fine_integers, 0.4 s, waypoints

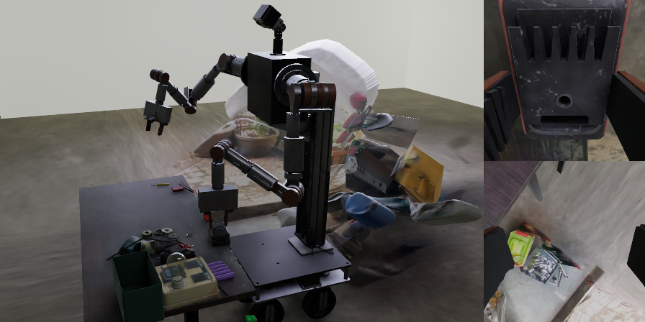R 572 -443 229, 25 2 -97, 62 -77 15, 72. L 474 372 74, 1 -1 -100, -99 11 -1, 51. Base. Camera 903 1810 873, -32 -88 -34, -94 34 0
57226,-44257,22862,28656,10398,3776,7196,47419,37239,7422,-20958,23358,-224,5084,0,0,0

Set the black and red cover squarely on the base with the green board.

57254,-44253,22882,28656,10397,3787,7196,47386,37297,6700,-20963,23350,-203,4855,-10,6,3
